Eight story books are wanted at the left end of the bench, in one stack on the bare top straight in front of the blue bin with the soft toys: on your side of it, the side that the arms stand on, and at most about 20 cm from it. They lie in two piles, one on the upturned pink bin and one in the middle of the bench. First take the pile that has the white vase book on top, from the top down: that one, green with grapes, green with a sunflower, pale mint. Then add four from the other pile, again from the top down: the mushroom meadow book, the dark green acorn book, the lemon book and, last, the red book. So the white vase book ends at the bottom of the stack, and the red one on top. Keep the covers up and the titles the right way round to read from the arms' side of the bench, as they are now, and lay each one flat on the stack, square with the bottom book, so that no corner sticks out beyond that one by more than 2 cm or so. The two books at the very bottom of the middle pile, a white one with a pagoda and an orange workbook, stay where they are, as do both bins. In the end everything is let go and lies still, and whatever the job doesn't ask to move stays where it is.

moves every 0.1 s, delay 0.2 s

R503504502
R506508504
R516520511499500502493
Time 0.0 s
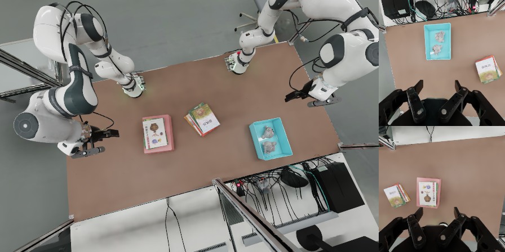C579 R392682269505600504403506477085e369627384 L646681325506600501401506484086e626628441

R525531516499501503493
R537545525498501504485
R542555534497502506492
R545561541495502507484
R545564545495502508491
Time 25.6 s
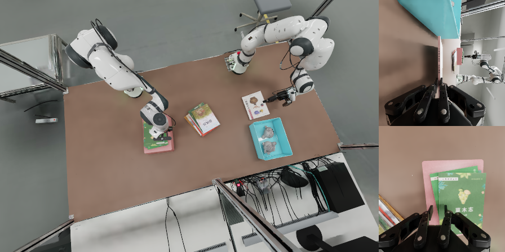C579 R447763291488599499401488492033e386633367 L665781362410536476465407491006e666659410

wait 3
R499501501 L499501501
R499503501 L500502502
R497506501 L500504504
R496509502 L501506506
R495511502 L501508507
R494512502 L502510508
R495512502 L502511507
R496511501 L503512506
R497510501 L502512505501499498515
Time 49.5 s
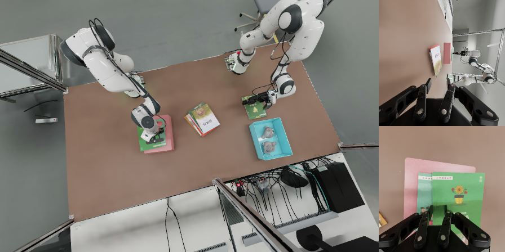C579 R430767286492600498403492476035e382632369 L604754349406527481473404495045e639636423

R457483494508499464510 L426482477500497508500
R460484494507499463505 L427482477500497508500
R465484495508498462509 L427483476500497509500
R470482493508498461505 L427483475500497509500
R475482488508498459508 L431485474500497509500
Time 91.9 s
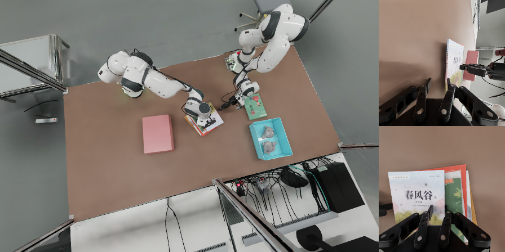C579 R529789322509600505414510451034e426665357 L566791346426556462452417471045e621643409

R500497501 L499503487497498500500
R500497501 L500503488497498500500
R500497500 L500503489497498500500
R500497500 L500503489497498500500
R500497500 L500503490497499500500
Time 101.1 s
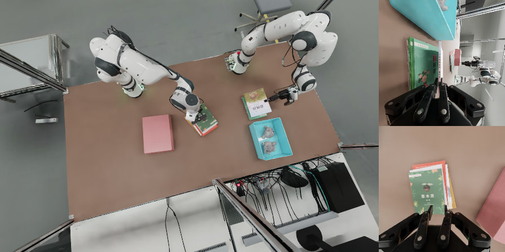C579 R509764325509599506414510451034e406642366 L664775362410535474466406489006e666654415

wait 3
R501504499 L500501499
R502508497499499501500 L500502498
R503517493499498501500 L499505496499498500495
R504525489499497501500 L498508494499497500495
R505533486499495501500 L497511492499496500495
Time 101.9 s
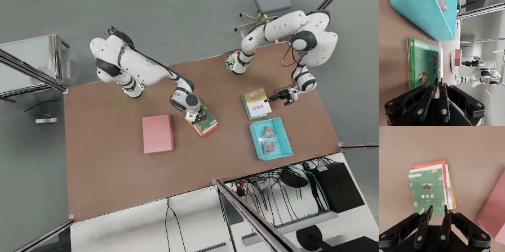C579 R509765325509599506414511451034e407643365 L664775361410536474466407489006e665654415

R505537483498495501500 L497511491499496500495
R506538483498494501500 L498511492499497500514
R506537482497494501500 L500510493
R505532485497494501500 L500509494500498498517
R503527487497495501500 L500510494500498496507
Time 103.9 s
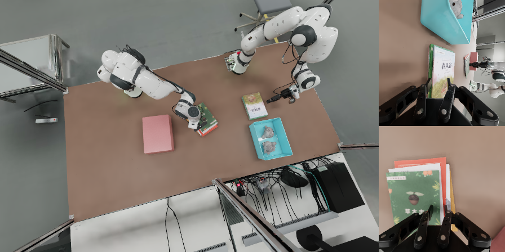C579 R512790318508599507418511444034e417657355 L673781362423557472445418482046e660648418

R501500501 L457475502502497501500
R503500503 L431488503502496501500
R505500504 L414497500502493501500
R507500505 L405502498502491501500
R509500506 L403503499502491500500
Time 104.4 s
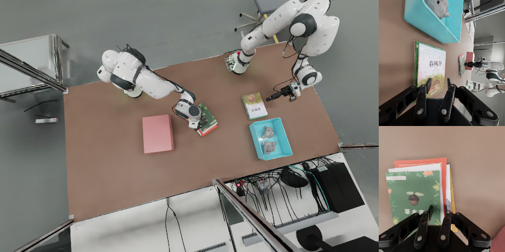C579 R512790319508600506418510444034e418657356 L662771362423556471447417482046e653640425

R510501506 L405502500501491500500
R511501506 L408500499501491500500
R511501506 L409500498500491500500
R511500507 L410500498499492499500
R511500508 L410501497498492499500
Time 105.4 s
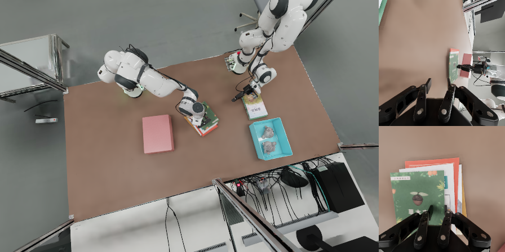C579 R520790323509599505418511444034e421659357 L590775362429555457454417470046e626630435

R510500509 L448520479
R510500509 L457529472
R509500508 L465535467
R509500508 L469540465
R507500506 L474537468
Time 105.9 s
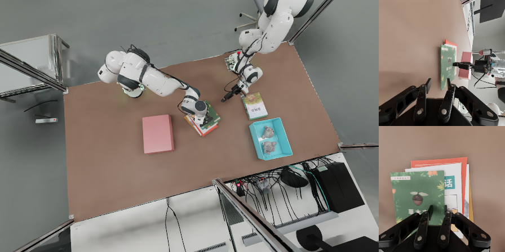C579 R524790326510599505418511444034e423661358 L569777361431555453454417470046e620631431

R505500505 L478531472
R502500503 L482524477
L486518479
R499500501 L487514481
R498499502 L488513482
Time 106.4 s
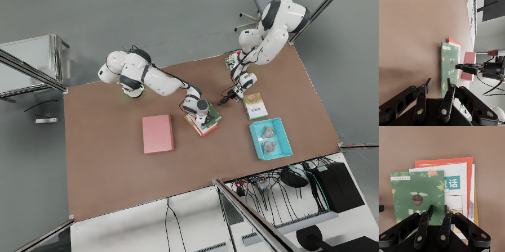C579 R527790328510599505418511444034e424662359 L563786356430555454454417469046e619638417

R499499501 L489512483
R499499501 L490512484
L491511485
L492510485
L492509485
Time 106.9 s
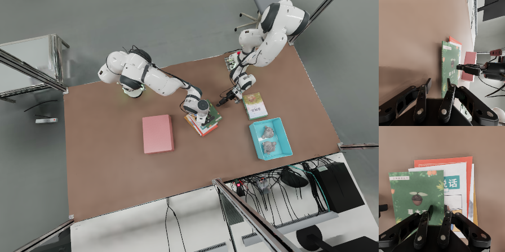C579 R526790328508600505418510444034e425663359 L562788355430555454455417469046e618639415

L492508485
L493508487
L496508491
L499506495
L502503498
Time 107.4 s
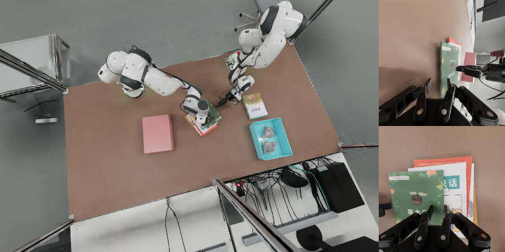C579 R526790328508600506418510444034e425663359 L559789352430555453455416469046e618641413

L502499500
L502496501
L501496502
L501496502
L501496502
L501496502
L501496502
L501496502
L501496502
R500501500 L499496501
L498497500
R500502500 L493497497
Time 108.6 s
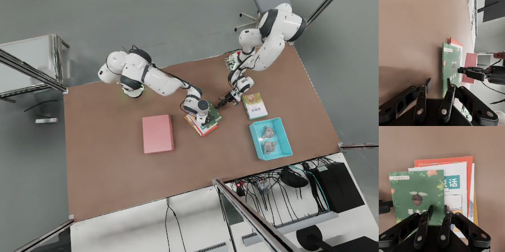C579 R526790328508600506418510444034e425663359 L559791351431555453455416469046e617643410

R500503501 L490499495
R500503501 L486500492
R500502501 L484500488
L482501486
L481503485
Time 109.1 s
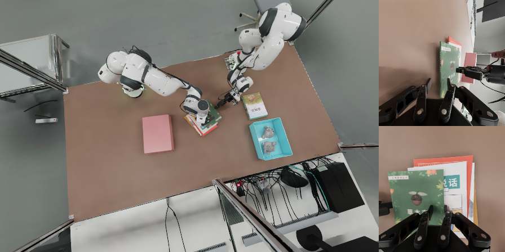C579 R526790328508600506418510444034e425663359 L557790350431554453455416470046e616642411

L482504486
L484506488
L488508491
L491509493503499501500
R500500500 L493505494502499503500
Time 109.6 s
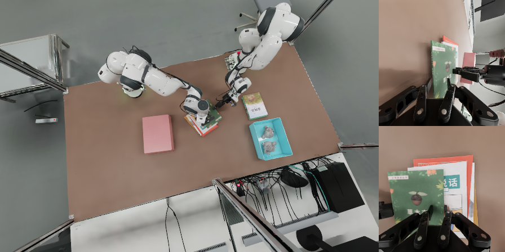C579 R526790328508600506418510444034e425663359 L553788347431554452454416471046e615642411

R500499500 L493500494501499504500
R498491499 L493490494499499508500
R495483498 L493479494496499511500
R487474498 L494472495494500515487
R479466499 L496467498492500516487
R468460501501499500500 L499472501494501513477
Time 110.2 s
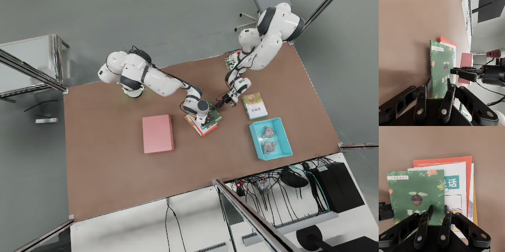C579 R526790327508599506417510445034e424662359 L552786345429550450458413473046e615642411

R457458503 L500479503495502509489
R450458504501498500500 L500486504497502506477
R447459505501497500500 L499490504498503504486
R449462506501497499500 L501487505499503503479
R452465506501497499500 L504482507499503503491
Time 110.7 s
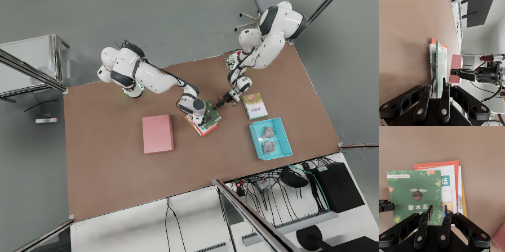C579 R519779325510599506417512446034e416653360 L551779344425538446468408478016e617641413

R459471505501497499500 L514473510499503503491
R465475504 L524465513500504503495
R473481504 L543465515501505503495
R479485505 L558465514501506503495
R485489505 L574471513501507503495
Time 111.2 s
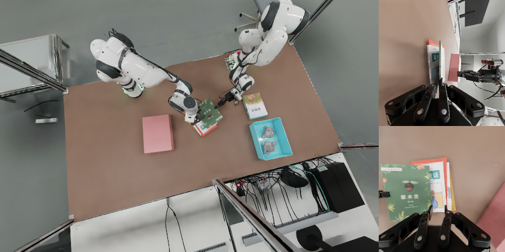C579 R507769325511599507417513446034e406643364 L555774346424538447468407481005e619638417

R489492505 L583477512501508504495
R491493504 L587482512502509504495
R492493503 L587486511502509504495
R492492503 L586488510503509504495
R492492502 L586488507503510504495
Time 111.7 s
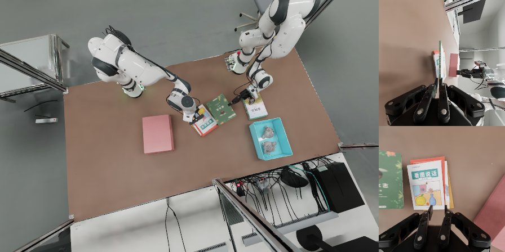C579 R504767326510599507417513446034e404641366 L585767350419538455465408485005e628633428

R493493502 L586489504503510504495
R494494501 L588493503503511504495
R496497501 L587499504504511503495
R498499501 L586506505505511503495
L579513507506510503495
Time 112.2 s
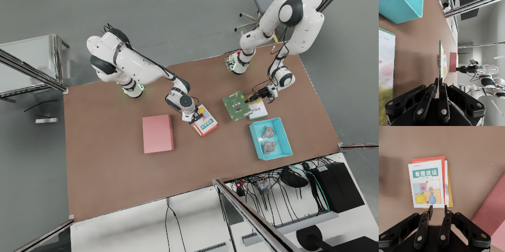C579 R502765327511599508418514444034e403640367 L618760354415537463464407490005e640633430

R501502499 L573518509506509504495
R502502499 L563525511506507504495
R502501499 L556529513506506504495
R502501499 L550532515505505503495
R502501499 L547533517504505503495
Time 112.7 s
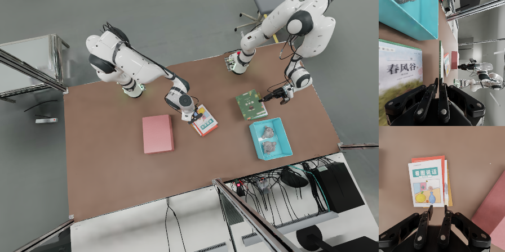C579 R502765327511599508418513444034e402639368 L645761355413537469463407492005e651640423

R502501499 L541530517503505503495
R502501499 L536527517503505503495
R502501499 L527522515503505503495
R502501499 L520518513503505503495
R502501499 L513513512503505503495
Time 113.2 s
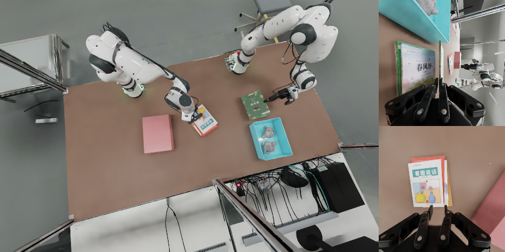C579 R502765327511599508418513444034e402639368 L660769358412538470463407491005e660648418

R502501499 L508510511502504503495
R502501500 L506508512502504503495
R503501500 L505508512502504503495
R503501500 L505507512503504503495
R502501500 L505508512503504503495
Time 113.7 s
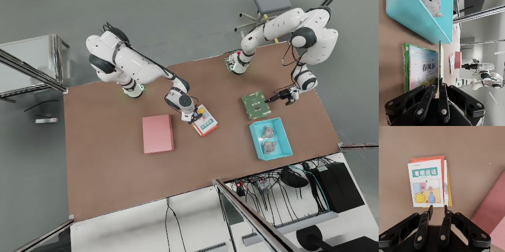C579 R501765327511599508418513444034e402639367 L663771358412537470464407491005e662651416

L505507510502503503495
L504506506502502502495
L502504502
hold
L498499498
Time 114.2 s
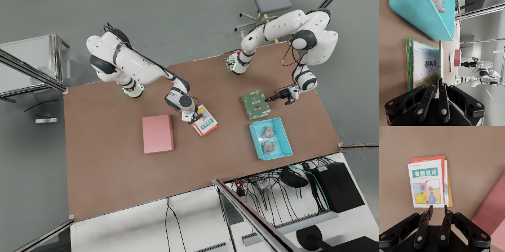C579 R502766327511599508418514444034e402639367 L664773362410536473466407490005e665653415

L497497499
L498497500
L498497500
L499498500
L499498500
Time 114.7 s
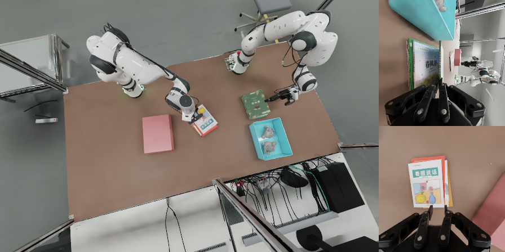C579 R502766327511599508418514444034e402640367 L664774361410535475466406490005e665654414

L499498500
L499498500
L499498500
L499498500
L499498501
L498499501
L498500502
L498501502
L499501501
hold
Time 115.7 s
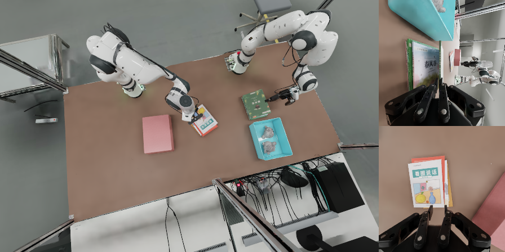C579 R502766327511599508418514444034e402640367 L664773361410535474466407490005e665653415

hold
hold
R502502498 L501502499
R503505495 L501502499
R508513489 L502504499500499500495
R513521484500499500500 L504506498500498500495
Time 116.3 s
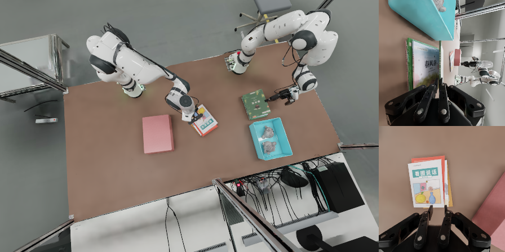C579 R502766327511599508418514444034e403640367 L664773361410536474466407490005e665653415

R518529479500498500500 L505507498
R522535476500497500500 L506508498499497501495
R524537473499497499500 L505509497499497500514
R525538472498497499500 L504510497
R524536472498497499500 L502509496500498498518
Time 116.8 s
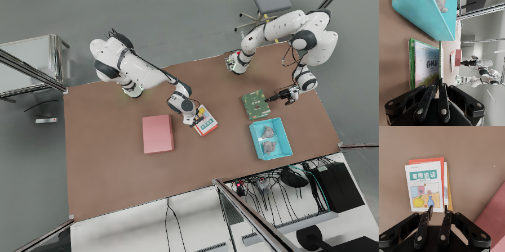C579 R505772322511599510419514444034e407644363 L665774362411537474465407489005e665653415

R523534473497496499500 L501509495500498497508
R519531477497497499500 L500509495501499495521
R516528482497498499500 L498508495501499494517
R512524487497498499500 L498511495503499490522
R509522490496498499500 L498515496504499487512
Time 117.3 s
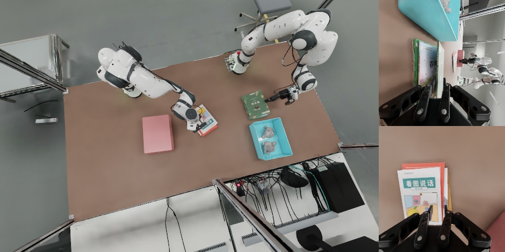C579 R510783315510599511420515442034e413654355 L666777362412540473462408488028e664653415

R507518492496499499500 L502516498504499486506
R506515493496499500500 L506515501504499486500
R505513493497499500500 L515510505503499491500
R505511493497499499500 L523506509502500495500
R505509492497499499500 L526497510
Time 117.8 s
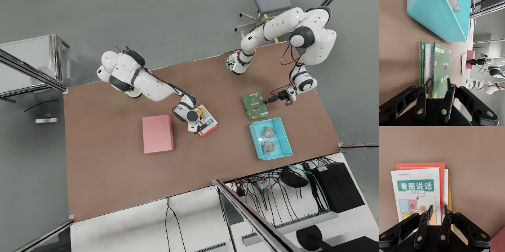C579 R512789315510599511421515441034e416658353 L666782360420554475448416483046e660649416

R504508493497499499500 L527492509
R504507493496499499500 L522477505
R504507493496499499500 L516464502
R504507493497499499500 L502460499500500501500
R504506495 L490460498
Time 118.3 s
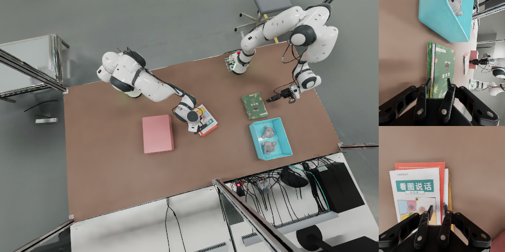C579 R512790314510599511421515440034e417659353 L673779364422558475445418482046e659647418

R503504497 L465472498500497501500
R503502498 L442484499500495501500
R504500501 L421496497500493501500
R504499503 L409503492499491500500
R506498506 L404506491499490500500
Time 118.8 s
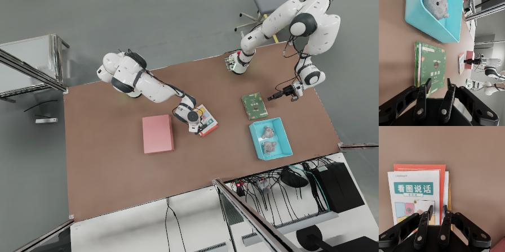C579 R513792313511599509422514439034e418660352 L665768363422557474446418481046e652639425

R508498508 L404506492499489500500
R510499510 L406505493499489500500
R511499511 L409504493499489500500
R511500511 L410503492498490500500
R511500511 L411503491497490499500
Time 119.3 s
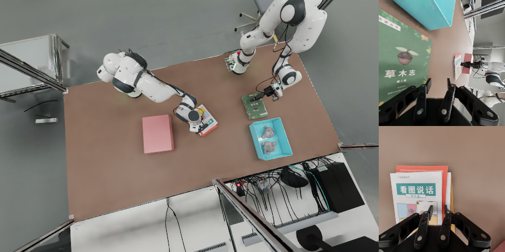C579 R515791314511599508422514439034e418661352 L627771360425556466450417474046e638632432

R510499511 L411504491497491499500
R511499512 L411505490497491499500
R511499512 L414506488497492499500
R511499513 L417507486496493499500
R510500513 L427511483497494499500
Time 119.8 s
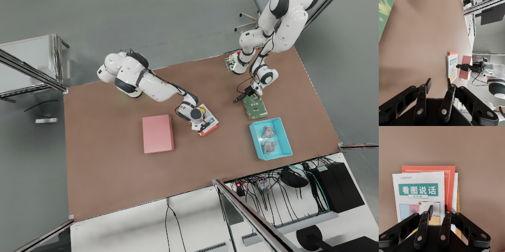C579 R519791316512599508422514439034e420662353 L591773358429556456455417468046e626630435

R509500512 L436517479497495500500
R507500510 L449526472498496500500
R504499508 L458535466498497500500
R501499506 L466541463
R499499505 L470544463
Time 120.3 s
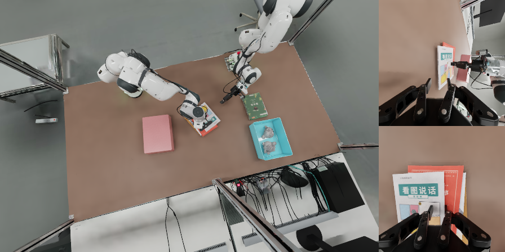C579 R523792319513599508422515439034e422663354 L566775356432555451457416467046e618631431

R499499505 L476540467
R498499505 L480534472
R499498504 L485526476
R499499503 L489520479
R499499502 L491516481
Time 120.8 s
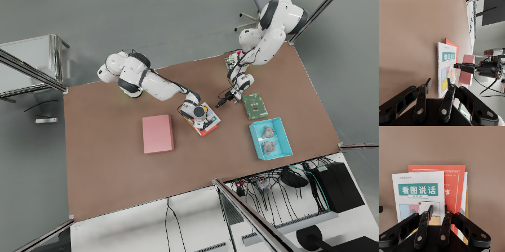C579 R524792320512599509422514440034e422664354 L558785350432555451457416466046e616638417

L492515482498498499500
L493514483498498499500
L493513483498499499500
L494513484497499498500
L495512484497499498500
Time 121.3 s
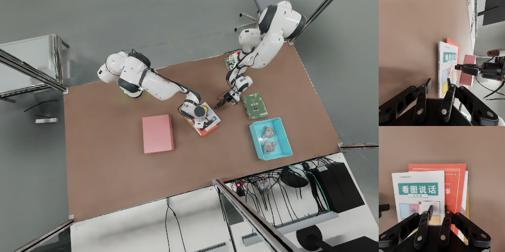C579 R524791321511599509421514440034e423664355 L556788349432555451457416465046e616641413

L496512485498498498500
L496511485498498499500
L496511486498498499500
L497511488
L498510492
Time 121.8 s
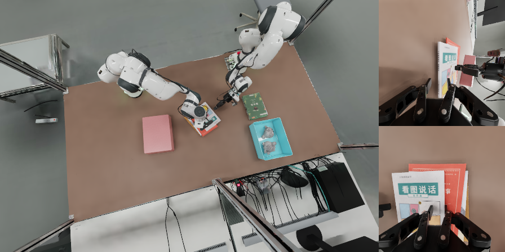C579 R524791321511599509421514440034e423664355 L555788347432555450457416466046e615642412

L500507495
L501502498
L501498500
L501497502
L501497502
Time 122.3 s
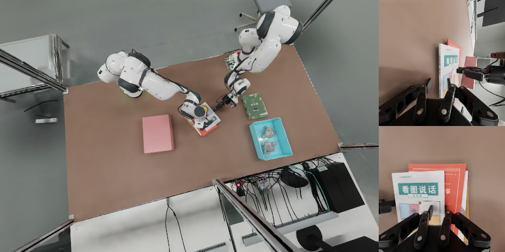C579 R524791321511599509421514440034e423664355 L554791344433555449457416467046e614644408

L501497502
L501497502
L501497502
L501497502
L501497502
L501497502
R499501500 L499497501
L498497500
R500503500 L494498498
R500504501 L490498495
R500504501 L485498492
R500503501 L482498488
R500503501 L481499486
R500503501 L480501485
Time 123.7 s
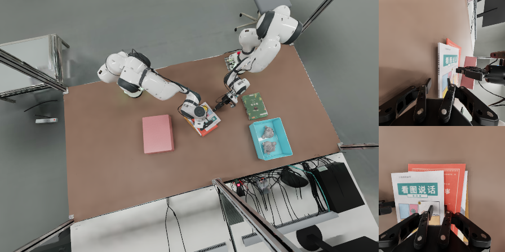C579 R523792321511599509421514440034e423664355 L553791344433554449457416466046e614644408

R500503501 L480503485
R501502500 L480505485
R501502500 L483507487
R502502500 L485506488
R502498500 L486504489
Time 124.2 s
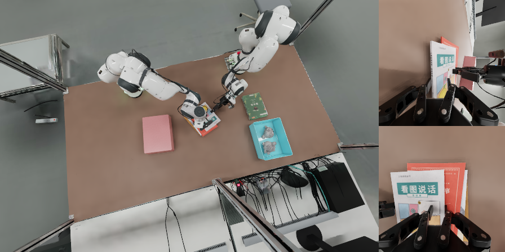C579 R523792321510599509421514440034e423664355 L548789341434555449456416467046e612645409

R501495500 L488502490
R497485499 L488494491498500505500
R493475498499500500500 L488486491495500508500
R483464499 L489476491492500513489
R473456501499500502500 L492470494490500515489
